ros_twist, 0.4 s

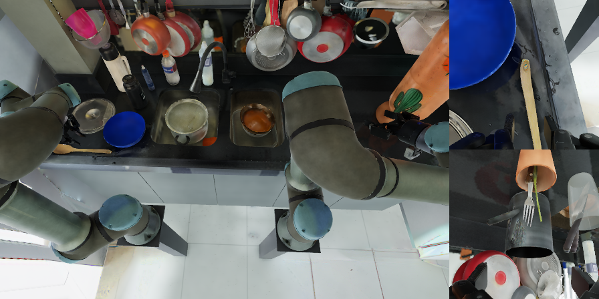R 353 -556 263, 77 40 -50, -47 89 -1, 87. L 327 610 101, -1 -27 -96, -98 19 -5, 35. Camera -175 -47 972, 47 3 -88, 4 -100 -2

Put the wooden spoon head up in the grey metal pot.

right_twist: {linear: {x: 0.000, y: 0.000, z: 0.000}, angular: {x: 0.00, y: 0.00, z: 0.00}}
right_gripper: {position: 0.088}
left_twist: {linear: {x: -0.009, y: 0.111, z: -0.039}, angular: {x: 0.04, y: 0.09, z: 0.30}}
left_gripper: {position: 0.035}
